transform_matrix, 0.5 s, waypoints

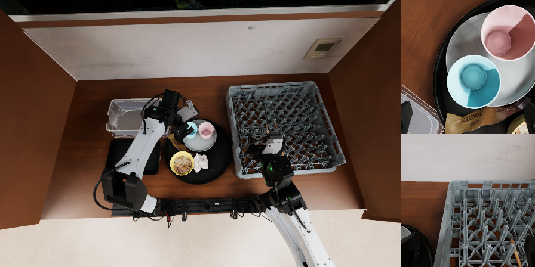R 262 -220 249, 97 0 -26, 0 -100 0, 91. L 363 92 172, 26 -33 -91, -85 -53 -6, 95. Camera 35 25 895, 36 0 -93, -4 -100 -1
right matrix: 0.258 0.000 0.966 0.262 -0.002 -1.000 0.001 -0.220 0.966 -0.002 -0.258 0.249; gripper: 0.091
left matrix: 0.462 -0.847 0.262 0.363 -0.784 -0.528 -0.325 0.092 0.414 -0.055 -0.909 0.172; gripper: 0.095

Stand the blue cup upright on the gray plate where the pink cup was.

right matrix: 0.259 0.001 0.966 0.262 -0.001 -1.000 0.001 -0.220 0.966 -0.002 -0.259 0.249; gripper: 0.092
left matrix: 0.584 -0.458 0.670 0.290 -0.358 -0.886 -0.293 0.175 0.728 -0.069 -0.682 0.221
